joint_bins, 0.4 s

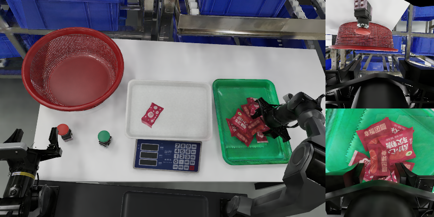R joints -23 102 -59 8 49 25, 304 -404 77, 12 7 -99, 80 58 14, 55. L joints 3 0 3 6 21 -9, 174 320 149, 95 12 -30, -14 99 -5, 86. Camera -26 4 857, 41 -6 -91, 7 -99 10

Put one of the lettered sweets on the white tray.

124 140 133 132 111 120 158 128 128 128 128 128 128 255
